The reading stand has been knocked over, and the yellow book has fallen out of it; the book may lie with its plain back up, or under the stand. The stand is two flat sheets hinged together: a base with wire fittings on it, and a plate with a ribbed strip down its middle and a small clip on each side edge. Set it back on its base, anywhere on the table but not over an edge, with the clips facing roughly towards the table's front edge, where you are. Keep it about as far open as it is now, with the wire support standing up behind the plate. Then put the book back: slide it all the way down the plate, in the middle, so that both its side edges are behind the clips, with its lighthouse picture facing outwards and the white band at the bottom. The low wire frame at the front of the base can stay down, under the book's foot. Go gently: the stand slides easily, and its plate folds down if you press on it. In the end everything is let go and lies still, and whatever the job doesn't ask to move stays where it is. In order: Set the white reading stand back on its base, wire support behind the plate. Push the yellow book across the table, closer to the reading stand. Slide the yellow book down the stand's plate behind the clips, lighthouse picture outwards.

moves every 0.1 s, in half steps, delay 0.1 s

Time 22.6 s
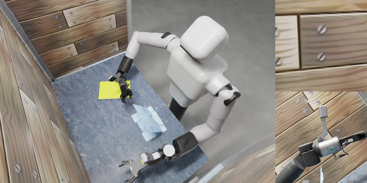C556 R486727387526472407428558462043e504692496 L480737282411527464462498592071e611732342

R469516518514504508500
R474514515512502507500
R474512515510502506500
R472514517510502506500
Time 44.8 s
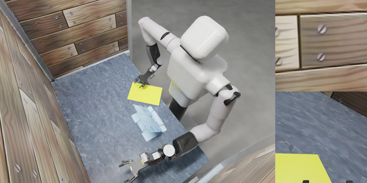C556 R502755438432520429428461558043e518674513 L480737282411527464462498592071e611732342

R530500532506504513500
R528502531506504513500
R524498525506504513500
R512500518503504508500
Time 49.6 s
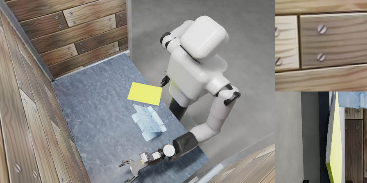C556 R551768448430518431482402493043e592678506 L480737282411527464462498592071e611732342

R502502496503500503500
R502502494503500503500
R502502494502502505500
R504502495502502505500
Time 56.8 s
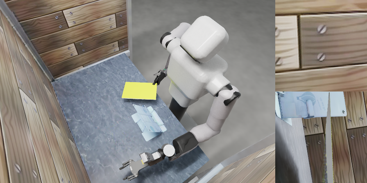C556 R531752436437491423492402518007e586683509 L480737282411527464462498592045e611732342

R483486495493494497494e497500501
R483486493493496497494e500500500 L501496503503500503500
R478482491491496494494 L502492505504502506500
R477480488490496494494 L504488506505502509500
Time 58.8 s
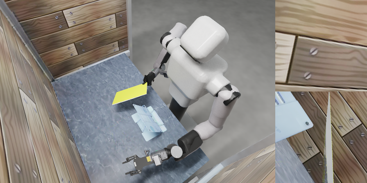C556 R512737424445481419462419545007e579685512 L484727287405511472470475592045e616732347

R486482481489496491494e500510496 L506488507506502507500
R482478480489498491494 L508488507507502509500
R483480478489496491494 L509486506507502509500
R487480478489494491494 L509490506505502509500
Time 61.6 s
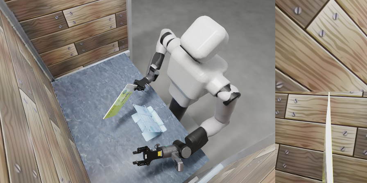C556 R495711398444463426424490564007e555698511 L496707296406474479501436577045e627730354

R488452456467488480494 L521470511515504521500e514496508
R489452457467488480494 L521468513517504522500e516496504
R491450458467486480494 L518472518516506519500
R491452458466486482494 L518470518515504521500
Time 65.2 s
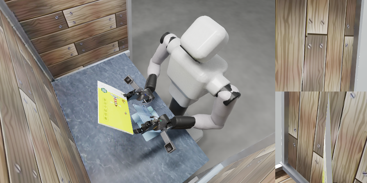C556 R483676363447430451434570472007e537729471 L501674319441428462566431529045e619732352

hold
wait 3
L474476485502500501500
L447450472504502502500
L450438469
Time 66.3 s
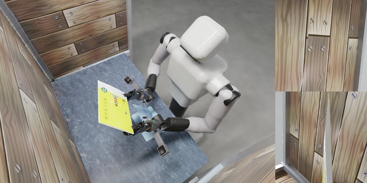C556 R483675363448430452434569472007e537729471 L491663314442429461566431528045e607732346

hold
hold
L500500500500500500460
L500500500500500500460
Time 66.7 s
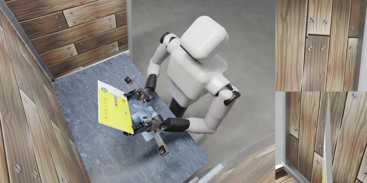C556 R483675363448430452434569472007e537729471 L491663314442429462566431528038e607732345

L500500500500500500468
L500500500500500500488
L498500499500500500494
L498500499500500500494
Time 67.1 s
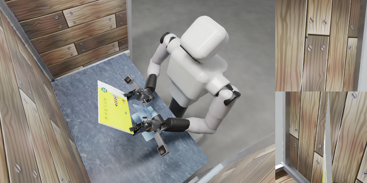C556 R483675363447430452434569472007e537729471 L491663314442428462567431528007e607732345

L500500500500500500494
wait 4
R503500499500498500538
R503500499500498500538
R498502499500500500531
R498504499501500498511
R498504499
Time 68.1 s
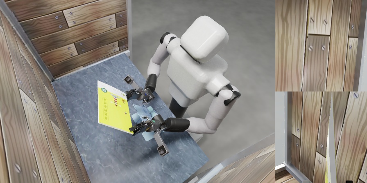C556 R483675363448429452434569471043e537729471 L491664314441429462566431528007e607732345

hold
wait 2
R503508510
R505514519
R507518525
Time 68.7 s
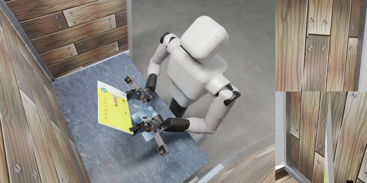C556 R484676364448430452434569471044e537728472 L491664314441429462566431528007e607732345

R504516523
R498510525 Le501498481
R495506528 Le502496479
R494504530
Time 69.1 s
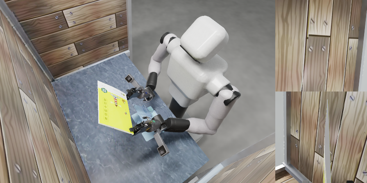C556 R484679369447430452434570471044e539727477 L491664314442429461566431528007e607732344

R494506530
R494506530
R494506530
R495504524
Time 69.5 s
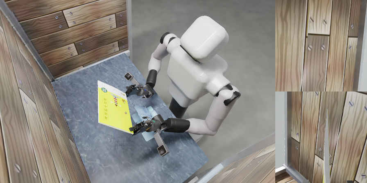C556 R483680374447430452434570471044e540725482 L491663314442428462567431528007e607732343

R500510522503496499500e514488525
R502514522505494498500e512482533 L500502500e504498484
R502518527505494498500 L499502502498500499494e504496484
R503518525505492498500
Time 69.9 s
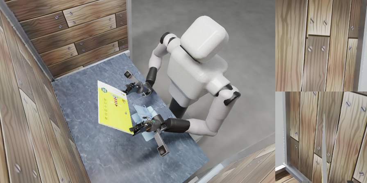C556 R483682379448432449436571470044e541722488 L491664314442428462567431528007e607732342

R504520523508492497500 L499502502498502499494
R504518523508492497500
R504518523507492499500 L502502501
R502510516504494500500
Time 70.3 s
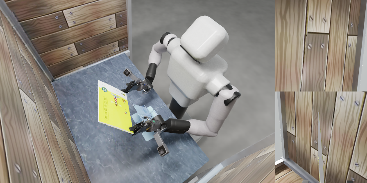C556 R483686383449435443440574470044e541716495 L491664314441428463567431528007e608732341

R503512514505494498500 L501502503496502498494
R505514519505492498500 L503502503
R506520522506492496500 L503502503496502498494
R504520521506492496500 L503500503
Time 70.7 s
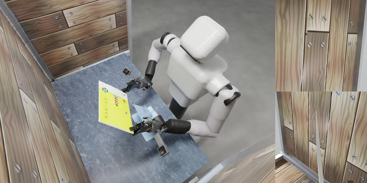C556 R484689387451438438443576469044e541711501 L491664314440428464566431529007e609731340

R504520521506492496500 L502500505496502500494
R504520521507492499500 L502500505
R506518517507492499500 L501504503496504498494
R506520517508492497500 L500504504
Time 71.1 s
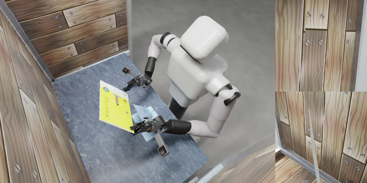C556 R485693391453442433447579469044e540705506 L492664315440427466567431529007e610731339

R508522518508492497500e505472519 L503502503494502498494
R510524517506490496500e506474517 L502502505494504500494
R510524517506490496500 L502502505494504500494
R508526516508492497500 L502504505
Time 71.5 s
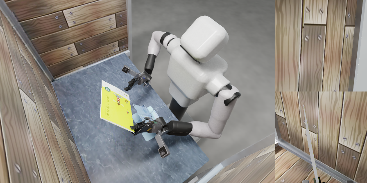C556 R486697394456447428452582469044e540700510 L492664316439427470567432530007e611731338

R508526516508492497500 L502504505494502498494
R506520513505492498500 L502502505494504498494
R505520515505492498500 L502502505496504498494
R507522516508492497500 L504502506496504500494
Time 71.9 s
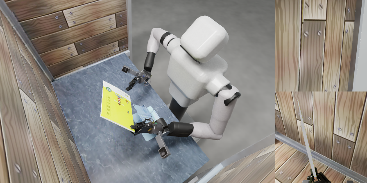C556 R488702397459451423456584470044e538694512 L492665317438427473567432531007e613730336

R508524516508492497500 L504502506
R508524516508490497500 L501504503494502498494
R506526517508490497500 L500504504494504498494
R508526518508490497500e501480509 L502502505494504498494
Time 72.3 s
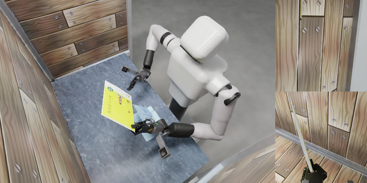C556 R489706400462456419460587471044e536689515 L493665318437426476567433531007e614730335

R506520513506494496500e508488507 L503502503
R506518513505494498500 L503502503496502498494
R509522515505492498500 L502502505496502500494
R508526516508492497500 L502502505494504500494
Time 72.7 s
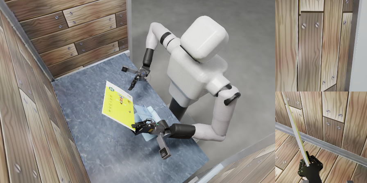C556 R491711403466460415464589472044e536686516 L493666319436426479567433532007e615729334

R508526516509492495500 L502504505494504498494
R509524515506490496500e502488505 L503504503
R509526515506490496500e507492503 L502502505496504498494
R505518515505494498500 L502502505
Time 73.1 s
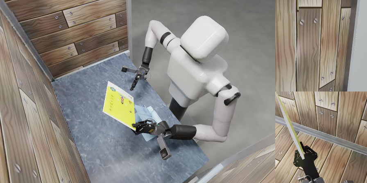C556 R493716405470465411469591475044e534682517 L494666320435426483567434533007e616729332

R509518510505494498500 L503502503496502500494
R512524507505492498500 L502502505494502500494
R514528508508490497500e510502502 L502504505494504498494
R514526508508490497500e512500503 L502502505494504498494
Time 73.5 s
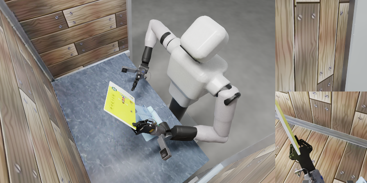C556 R495720407474469408472593477044e534681517 L494667321435426486568434534007e617728331

R509526510506492496500 L502502505
R511526509506492496500 L502502505496502498494
R510522506505494498500 L502502505496504498494
R512522507505492498500 L504502506494504500494
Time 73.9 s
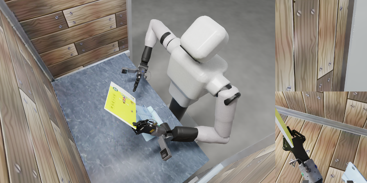C556 R497725409479474406476595479044e535681517 L494667322434426489567434534007e618727330

R514524508506490496500 L505502504494502500494
R514526508506490496500e511506500 L503504503494502498494
R514526508506490496500e514508502 L500504504
R507526509506494496500 L502502505496504498494
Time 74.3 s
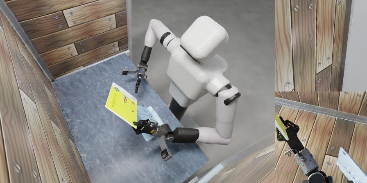C556 R501730410485478404480596481044e535681517 L495667323433426493568435535007e620726328

R508524507507494499500 L502502505496504500494
R510522506505492498500 L503502503496504500494
R507514505503494497500
R505512504503496499500e511506500 L502502501
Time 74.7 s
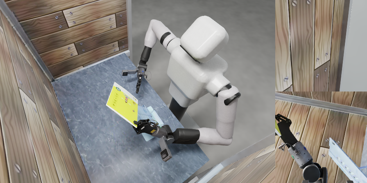C556 R502735412489482402483597484044e535682517 L495668324433426496568436535007e620726327

R507514505503496499500e514508502 L502502501496500498494
R504516506504496500500 L501502503
R505514504504496500500 L501500503496502498494
R506512502503496499500 L501500503
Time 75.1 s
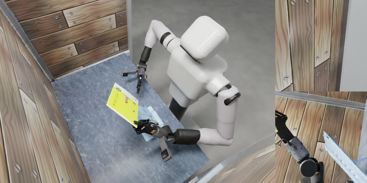C556 R504737413492485402485598486044e536683517 L496668324432426498568436536007e621725327

R507512503503496497500 L501502503
R505510504 L501502503498502499494
R505510504503496499500e513508501
R506510502e513510499 L501502503
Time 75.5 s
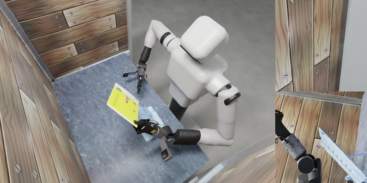C556 R505739413494487401487598488044e536683517 L496668324432427499568436536007e621725326

R499508502503498499500
R501508503 L502500501498502499494
R503508503 L501500503
R506508502503496499500
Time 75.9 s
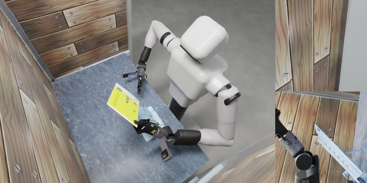C556 R505741414495488401488599489044e537684517 L496668325432427500568436536007e622725325

R506508502 L501500503498502499494
R506508502e512508498
R506508502501496498500e515510500 L502500501
R501506503 L502502501
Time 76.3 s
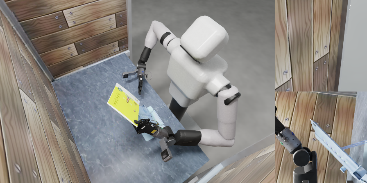C556 R507743414498490401489599490044e538684517 L496668325432427501568437536007e622724325

R499506502502498501500 L501502503498502499494
hold
hold
hold
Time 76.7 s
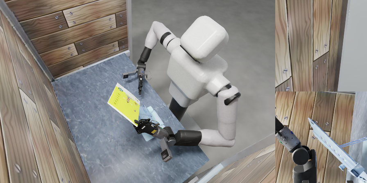C556 R507743414499490401490599490044e539685516 L496669325431427502568437536007e622724325

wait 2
L502498505495502502494e498500499
L505494519483506504494e498500499
L509494536469512507494e497502501
L515500549458516507494e497502503
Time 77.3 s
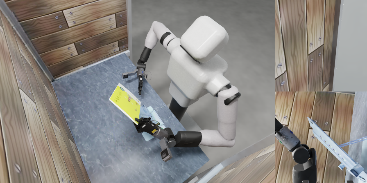C556 R507744414499490400490599491044e538685516 L497668329433426512571442539007e622724325

L516518552454520503494e496504505
L517538548451524498494e496504505
L515558536453524489494e496504505
L514570523459522483494e496504505
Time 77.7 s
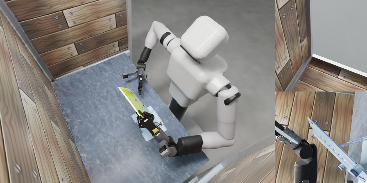C556 R507744414499490400490599491044e538685516 L501674341439437547579456543007e621725325

L514572508467520480494e496504505
L512566496476516479494e496504505
L509550489483510482494e497502503
L505530489492504488494e498502504
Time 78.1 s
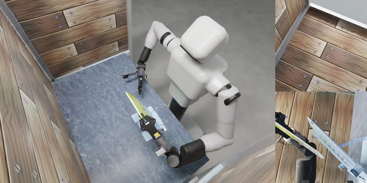C556 R507744414499490400490599491044e538685516 L504688344440459569579455542007e621725326

L500510494e499502502
hold
hold
hold
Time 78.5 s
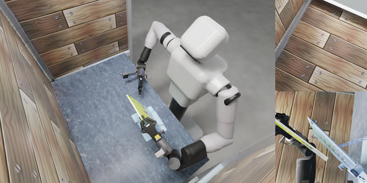C556 R507744414499490400490599491044e538685516 L505690343439463570578453542007e620725326

hold
L486524488504500495494
L474548474506500491494
L477552478504500491494
L485542490504500491494e497492481
L498534499502500494494e509490484
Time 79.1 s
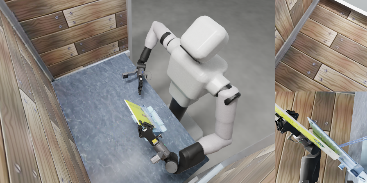C556 R507744414499490400490599491044e538685516 L501698339437464569575448541007e618725325

L505534504502500496494
L512536507502500496494
L516542509502500494494
L520546510e523490492
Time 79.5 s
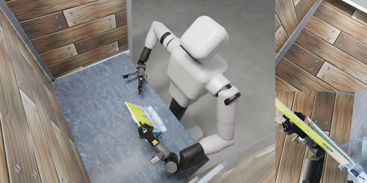C556 R507744414499490400490599491044e538685516 L502705340436464568573445540007e621724324

L520546510502502496494e522488487
L514534508
L511524505
L511522505
